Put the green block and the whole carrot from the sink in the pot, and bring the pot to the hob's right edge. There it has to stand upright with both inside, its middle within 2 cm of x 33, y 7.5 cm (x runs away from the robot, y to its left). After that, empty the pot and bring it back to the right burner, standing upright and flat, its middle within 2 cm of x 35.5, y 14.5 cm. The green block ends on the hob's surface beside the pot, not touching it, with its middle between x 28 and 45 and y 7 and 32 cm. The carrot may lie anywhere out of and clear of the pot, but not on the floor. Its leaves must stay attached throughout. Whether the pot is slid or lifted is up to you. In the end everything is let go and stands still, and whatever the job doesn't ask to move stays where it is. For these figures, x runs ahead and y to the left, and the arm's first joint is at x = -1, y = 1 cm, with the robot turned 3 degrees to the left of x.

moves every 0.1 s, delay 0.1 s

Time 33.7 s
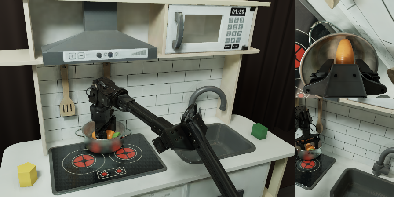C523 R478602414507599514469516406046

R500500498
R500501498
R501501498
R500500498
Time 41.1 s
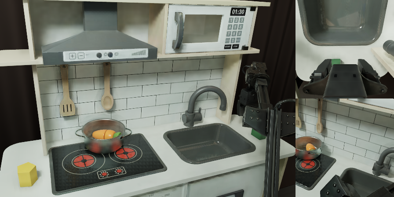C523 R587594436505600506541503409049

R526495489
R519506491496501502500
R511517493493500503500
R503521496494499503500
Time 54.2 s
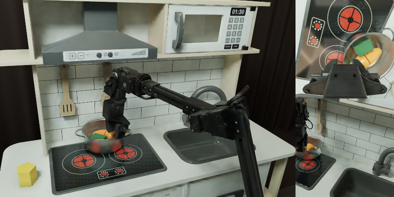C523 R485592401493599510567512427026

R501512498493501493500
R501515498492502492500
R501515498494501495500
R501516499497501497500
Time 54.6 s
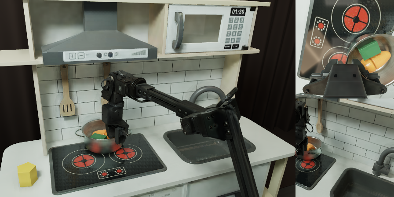C523 R485596401501600502568501427026

R501510498499501498473
R500504499500501500473
R501503499499501499487
R501502498499501499494
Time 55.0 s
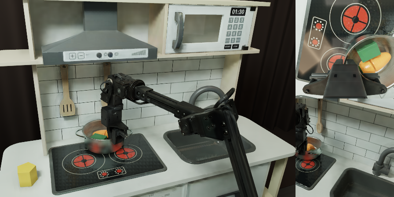C523 R485597401500600502568502427006

R501503498499501499494
R501503498499501499494
R506502497
R510501494
R518501491
R523500490
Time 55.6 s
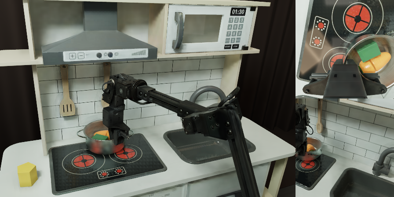C523 R487597400499600503567503426006

R530500488
R535500487
R538499486
R538498486
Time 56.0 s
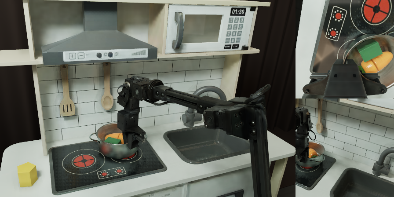C523 R499597395500600503568502426007

R538499486
R536498486
R532499487
R527499489
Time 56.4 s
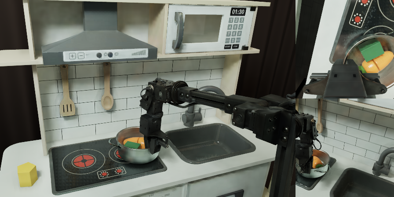C523 R512597390501600502567501426007

R521499491
R518499493
R511500495499502499520
R505501497498502499520
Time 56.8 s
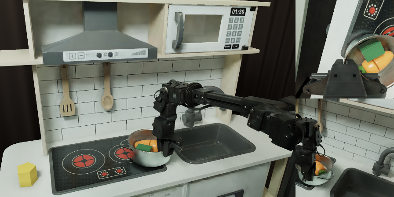C523 R518597388501600502567500426010

R502502498499501499515
R502501498
R501500498
R502500498
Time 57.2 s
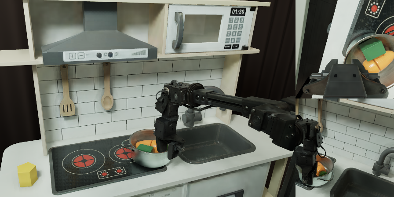C523 R518597388501600501567500426025

R501501498
R500493498499500499500
R499486498498499500500
R497484499496493500524
R495483500496487501524
R490487502495485502514
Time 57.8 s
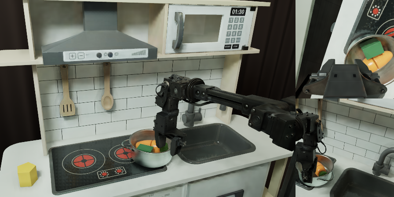C523 R518591388501600499574499433048

R486491504494485503500
R483498505493485502500
R484502505493486501500
R487503502494490501500
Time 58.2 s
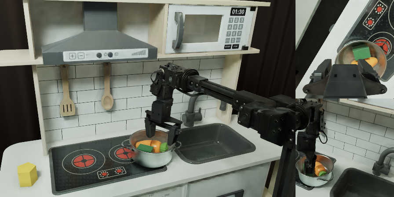C523 R512588391498600494586498449049

R490505501495493501500
R491505500496492501500
R491505500496493501500
R491504499496493501500
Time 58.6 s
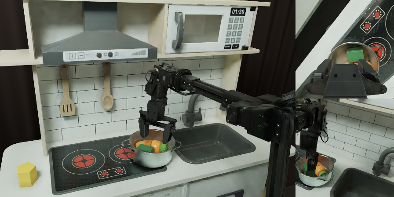C523 R509589393496599490591499458049

R492504498497494500500
R494505497497494501500
R495506497496493501500
R496506497497495501500
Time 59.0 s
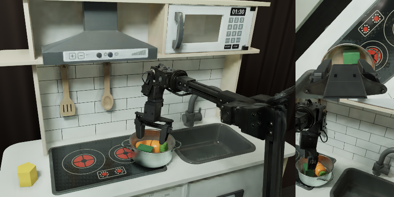C523 R507591393496599488594500466049

R497504497498498500500
R499502497
R498500497
R498501497
R498502497
R499502497
R499501497
R499501497
R498501497
R498501497
R499502497
R499502497
R499501497
R496505497499503500500
R495509497500507500500
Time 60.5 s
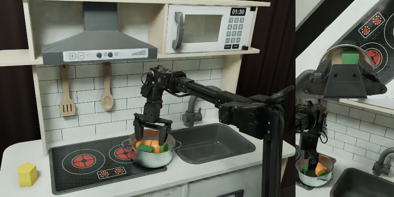C523 R507591394495599487594500467049

R493512498499509500500
R492514499497510500500
R494516498497507500500
R497519497497503499500
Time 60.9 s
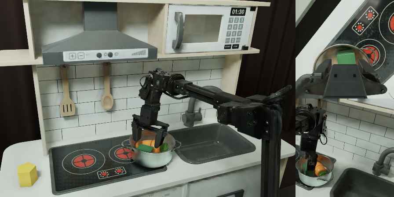C523 R505595395493599489590502456049

R497516496
R498514497
R497509496499501500494
R497505496499500500494
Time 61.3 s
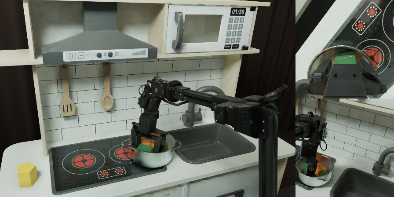C523 R505600395493599489589501455047

R498502497499500500488
R498502496498500500488
R498501496499500500488
R498501497499501500494
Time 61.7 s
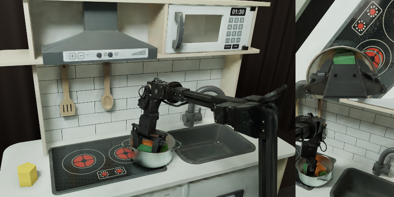C523 R505600395493599489589501455040

R498501496499500500494
R498489496498500500494
R498477496498501500504
R499467495
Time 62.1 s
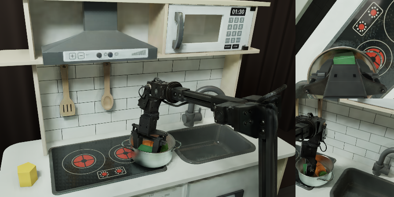C523 R505598394494599486589499455040

R498460497
R493465494500503500500
R489471491500506500500
R477485485499506500500
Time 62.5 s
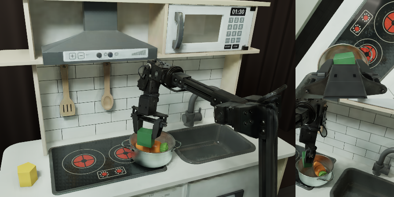C523 R504585394494599487587498451040

R468498480499507500500
R470503479498505500500
R470507481499505500500
R468512481499507500500
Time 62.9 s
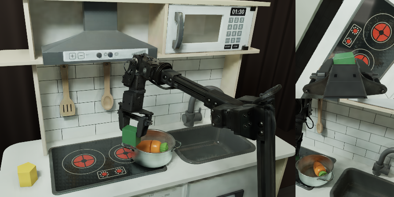C523 R494584388492599488581499441040

R467515480499507500500
R470517479499506500500
R475516482499505500500
R479515484498504499500
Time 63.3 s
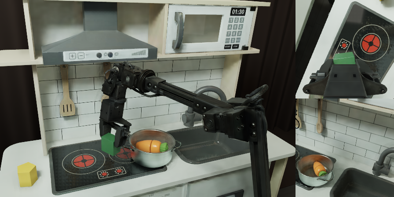C523 R482588383489599491574502433040

R483514486498503499500
R487511489498503499500
R491510491498503500500
R493510493
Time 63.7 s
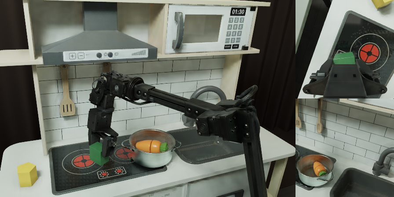C523 R477592381488599491571502430040

R495509493499502499500
R496509494
R496510493498502499500
R496509494499503499500
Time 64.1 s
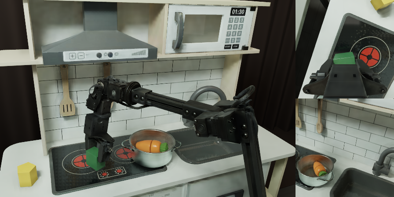C523 R476595380488599491570502428040

R496507495
R497505495
R498503495
R499503495
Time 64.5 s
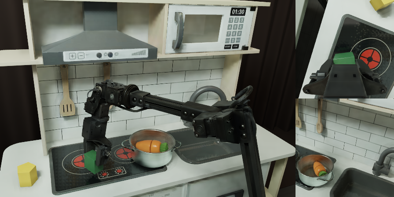C523 R475596379488599491569502428040

R499503496
R499502496
R500502497
R500502497
R499502496
R499501496
R499501497
R499502497
R499501497
R499501497
R502505501500500499500
R505509505501499498500
R505511503
R502513500
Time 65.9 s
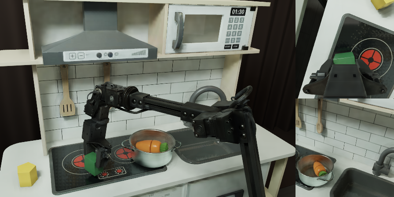C523 R475598379489599491569502428040

R502509500499500498514
R502504500499500498510
R502502500500500498507
R502503500
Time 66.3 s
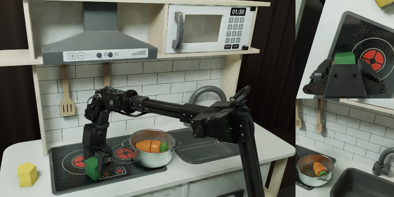C523 R476600380489599491569501428049

R502502499
R501502498
R501488498
R501474498
R505474502501507498500
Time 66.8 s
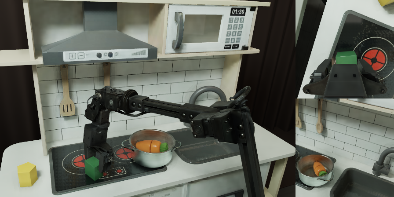C523 R476597379491599490570499429049

R509479504503513496500
R516486506503516495500
R520486509505518496500
R524490511505519496500
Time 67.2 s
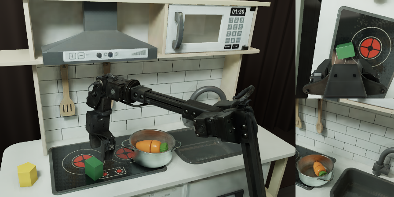C523 R480591383494600498554501416049

R524493510504518496500
R525495510504518496500
R524495511505518498500
R524496511506518498500
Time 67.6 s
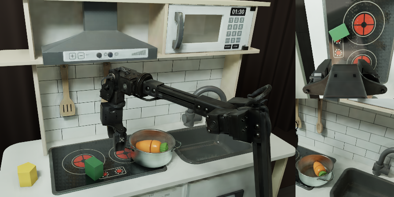C523 R490588387500600505533504406049

R524497512506519498500
R523497511506519499500
R523498511506518499500
R524499511507518499500
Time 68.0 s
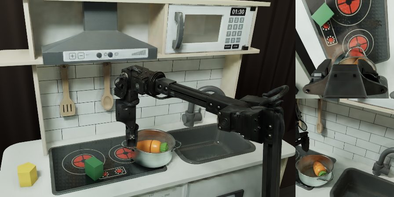C523 R499588392504599513508512401049

R521499510507517500500
R515500507504511500500
R513500505503509501500
R512501505503510501500
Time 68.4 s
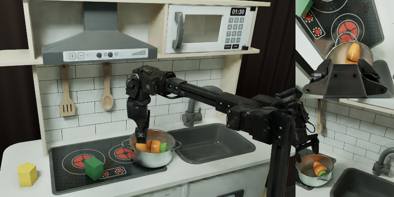C523 R505588396506598519492519402049

R511501505503509500500
R509500504503507500500
R508501503503506500500
R507502502503506500500
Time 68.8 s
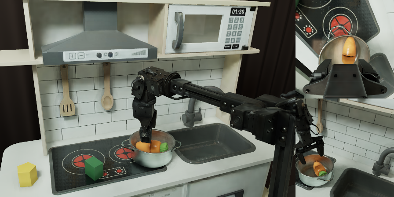C523 R508588398508597522483523404049

R507503502502507500500
R507504502502507500500
R505503502501505500500
R503501500
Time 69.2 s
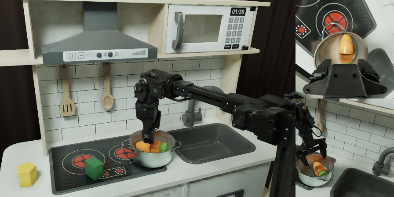C523 R510589399510597524476526406049

hold
hold
hold
R502506502501502500500
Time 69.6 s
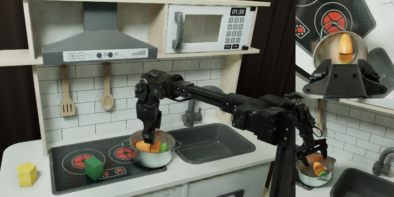C523 R510589399510597524475526407049

R502513504
R502522505
R502529506499499500500
R503526505
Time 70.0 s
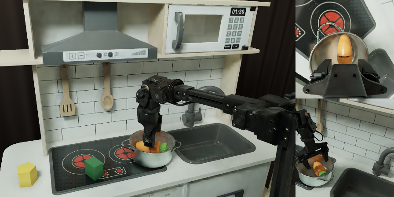C523 R511595401508596527474528408049

R503521504
R502515503
R502514503
R501509502499500499494
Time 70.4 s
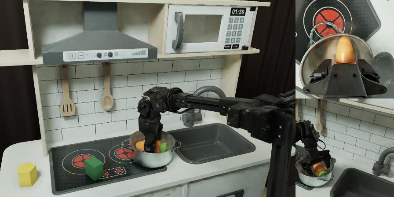C523 R512601402508596526474527407049

R501506500499500499494
R500503499499500499488
R501503500499500499488
R501503500500500499488
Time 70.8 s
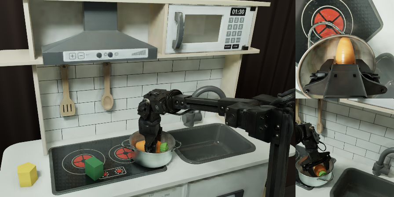C523 R512602402508596526474527407037

R500502500500500499488
R500502500499500500494
R500503499499500500494
R496491497499500500494
